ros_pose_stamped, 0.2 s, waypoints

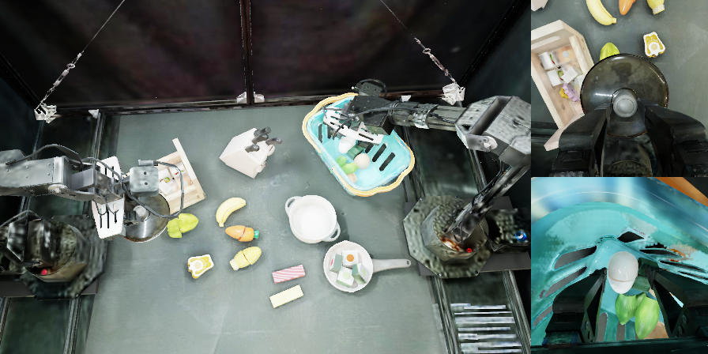R 273 -264 39, 21 -14 -97, -51 -86 2, 44. L 33 238 207, 5 -30 -95, -99 -14 -1, 26. Camera -252 -10 973, 42 -2 -91, -5 -100 0
right_pose: {position: {x: 0.2732, y: -0.2636, z: 0.0392}, orientation: {x: 0.957, y: -0.259, z: 0.123, w: 0.042}}
right_gripper: {position: 0.0442}
left_pose: {position: {x: 0.0331, y: 0.2382, z: 0.2069}, orientation: {x: 0.747, y: -0.647, z: 0.119, w: 0.096}}
left_gripper: {position: 0.0263}

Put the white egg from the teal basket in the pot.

right_pose: {position: {x: 0.2765, y: -0.2597, z: 0.0421}, orientation: {x: 0.957, y: -0.259, z: 0.122, w: 0.037}}
right_gripper: {position: 0.0333}
left_pose: {position: {x: 0.0331, y: 0.2382, z: 0.2068}, orientation: {x: 0.748, y: -0.647, z: 0.118, w: 0.095}}
left_gripper: {position: 0.0209}
